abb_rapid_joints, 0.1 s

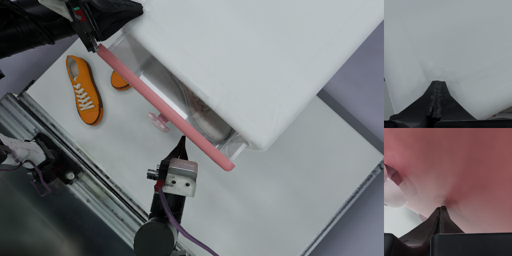R joints 47 84 85 -11 15 3, 355 4 372, 84 50 -19, 51 -86 0, 0. L joints -9 101 137 -44 14 4, 457 192 508, 90 -40 -15, -41 -91 -2, 0. Camera 364 -12 870, 4 4 -100, 68 -74 0
T_ROB_R: MoveAbsJ [46.5,84.1,84.7,-11.1,15.4,2.8], vmax, fine, tool0;
T_ROB_R: g_MoveTo 0.0;
T_ROB_L: MoveAbsJ [-9.4,100.9,136.7,-44.2,14.4,3.8], vmax, fine, tool0;
T_ROB_L: g_MoveTo 0.0;

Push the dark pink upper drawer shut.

T_ROB_R: MoveAbsJ [43.3,87.5,89.3,-7.4,11.9,0.9], vmax, fine, tool0;
T_ROB_L: MoveAbsJ [-9.3,102.0,135.5,-47.1,14.2,3.5], vmax, fine, tool0;
